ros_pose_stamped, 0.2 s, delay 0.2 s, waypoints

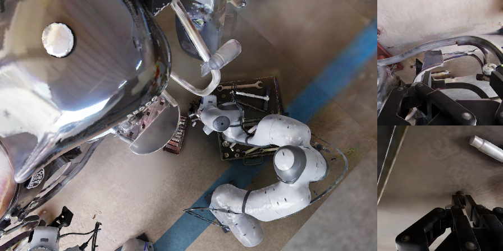R 503 -363 -2, 49 8 -87, -18 98 -1, 16. L 348 323 367, 47 1 -88, -2 100 0, 88. Camera 314 -201 1399, 8 -6 -100, -50 -87 1
right_pose: {position: {x: 0.5029, y: -0.3626, z: -0.0021}, orientation: {x: -0.089, y: 0.963, z: 0.018, w: 0.255}}
right_gripper: {position: 0.0156}
left_pose: {position: {x: 0.3483, y: 0.3232, z: 0.3673}, orientation: {x: -0.011, y: 0.970, z: 0.000, w: 0.242}}
left_gripper: {position: 0.0885}

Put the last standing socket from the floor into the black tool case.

right_pose: {position: {x: 0.5079, y: -0.3613, z: -0.0078}, orientation: {x: -0.086, y: 0.962, z: 0.023, w: 0.257}}
right_gripper: {position: 0.0000}
left_gripper: {position: 0.0886}
